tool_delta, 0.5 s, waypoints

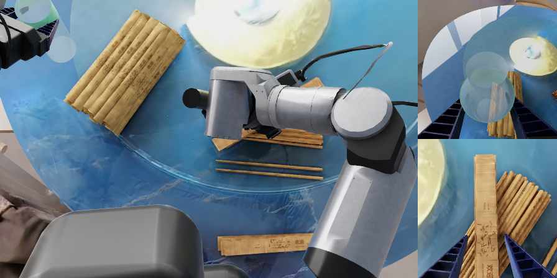R 139 1043 326, 43 87 26, 51 1 -86, 59. L -303 784 427, 35 56 75, 90 0 -43, 61. Camera 1084, 0 97 24, 100 0 0

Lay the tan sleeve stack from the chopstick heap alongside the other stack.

R499501501499500500466 L500500500501500500484
